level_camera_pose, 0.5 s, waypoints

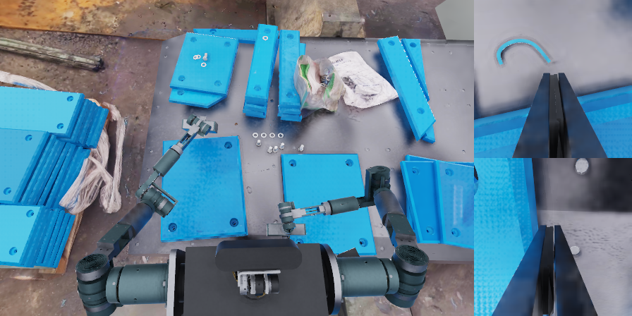R 212 1309 153, 9 99 5, -100 9 1, 0. L -153 1301 648, 9 95 31, 99 -5 -11, 0. Camera 1396, 0 93 36, 100 -1 0
R553827288509599505400509501000 L462825412509595531599495489000

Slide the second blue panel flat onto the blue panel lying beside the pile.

L463832412509595531599494489000
